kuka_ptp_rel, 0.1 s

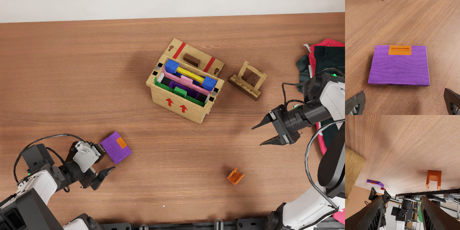R joints -19 107 68 -77 -36 32, 257 -227 100, -14 67 -73, -88 -42 -23, 45. L joints 31 82 20 -19 48 78, 223 236 37, 49 -59 -65, -77 -64 -1, 90. Camera 24 31 896, 36 -1 -93, -4 -100 0

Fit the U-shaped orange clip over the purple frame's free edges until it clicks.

R: GRIP(44.2)
L: PTP_REL {A1 -0.03, A2 0.20, A3 1.17, A4 0.34, A5 0.02, A6 -0.07}
L: GRIP(91.0)
